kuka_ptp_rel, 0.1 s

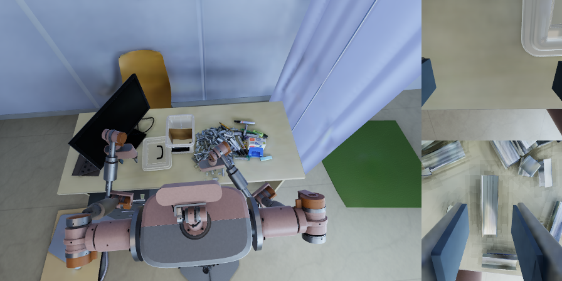R joints 124 -102 -120 -86 3 113 26, 388 -73 49, 17 1 -99, 13 -99 1, 28. L joints -114 -86 103 -109 -13 131 -18, 450 406 118, -1 -1 -100, -2 -100 1, 78. Camera -108 -50 1261, 50 -2 -87, -8 -100 -2

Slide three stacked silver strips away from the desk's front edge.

R: PTP_REL {A1 -0.40, A2 0.28, A3 0.09, A4 0.02, A5 0.38, A6 -0.63, A7 -0.20}
R: GRIP(27.7)
